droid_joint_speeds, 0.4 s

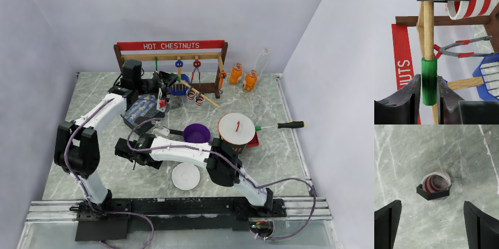R joints 73 131 115 -67 32 97, 199 136 83, 55 -6 -83, -39 -90 -19, 63. L joints -20 100 78 -2 52 101, 445 34 279, 29 -93 -24, -20 19 -96, 15. Camera -175 17 953, 52 -4 -85, -2 -100 3

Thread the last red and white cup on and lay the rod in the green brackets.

[-0.02, 0.17, 0.23, -0.28, -0.01, 0.04, 0.28, 0.00, 0.00, 0.00, 0.00, 0.00, 0.00, 1.00]
